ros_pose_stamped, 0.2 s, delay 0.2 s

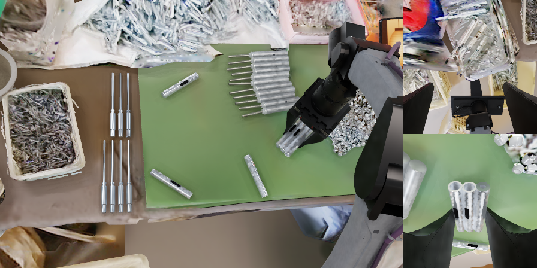R 360 -363 16, -2 2 -100, -72 -70 0, 36. L 272 355 315, 46 -1 -89, 1 -100 1, 87. Camera -1 1 870, 38 -18 -91, -7 -98 17
right_pose: {position: {x: 0.3597, y: -0.3635, z: 0.0156}, orientation: {x: -0.921, y: 0.389, z: 0.013, w: 0.008}}
right_gripper: {position: 0.0364}
left_pose: {position: {x: 0.2716, y: 0.3547, z: 0.3146}, orientation: {x: 0.972, y: 0.006, z: 0.234, w: 0.006}}
left_gripper: {position: 0.0870}

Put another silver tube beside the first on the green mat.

right_pose: {position: {x: 0.3590, y: -0.3662, z: 0.0165}, orientation: {x: -0.922, y: 0.388, z: 0.011, w: 0.001}}
right_gripper: {position: 0.0310}
left_pose: {position: {x: 0.2717, y: 0.3546, z: 0.3147}, orientation: {x: 0.972, y: 0.006, z: 0.235, w: 0.006}}
